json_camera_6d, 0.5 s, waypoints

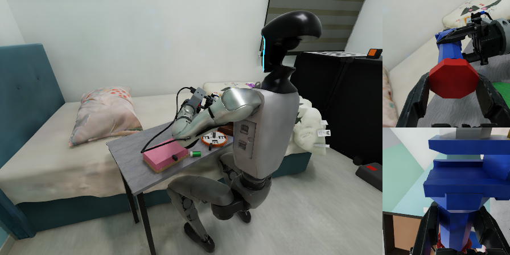R 22 -157 933, -96 -29 6, -23 87 44, 40. L 13 -122 861, 20 -39 90, 83 55 6, 58. Camera 563, 0 -87 -49
{"right": {"position": [0.022, -0.157, 0.933], "rotation": [0.181, -0.407, 0.895, -0.234, 0.866, 0.441], "gripper": 0.040}, "left": {"position": [0.013, -0.122, 0.861], "rotation": [0.520, -0.735, -0.434, 0.832, 0.552, 0.060], "gripper": 0.058}}

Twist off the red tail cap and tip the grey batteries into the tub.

{"right": {"position": [0.021, -0.156, 0.932], "rotation": [0.175, -0.408, 0.896, -0.233, 0.867, 0.440], "gripper": 0.000}, "left": {"position": [0.013, -0.120, 0.859], "rotation": [0.212, -0.884, -0.417, 0.957, 0.274, -0.095], "gripper": 0.017}}
